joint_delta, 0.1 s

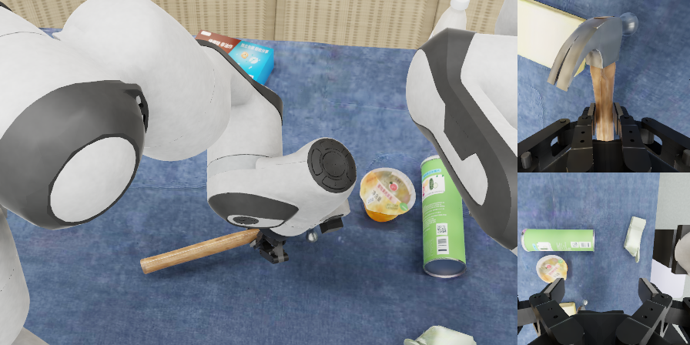R joints 0 -40 0 -153 -1 112 44, 327 -256 312, -3 -1 -100, -100 -1 3, 85. L joints -25 11 -12 -148 47 147 -59, 354 30 64, 20 31 -93, -88 -37 -31, 20. Camera -166 -40 1008, 56 7 -83, 13 -99 0

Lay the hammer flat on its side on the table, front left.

L537411482459307490728480
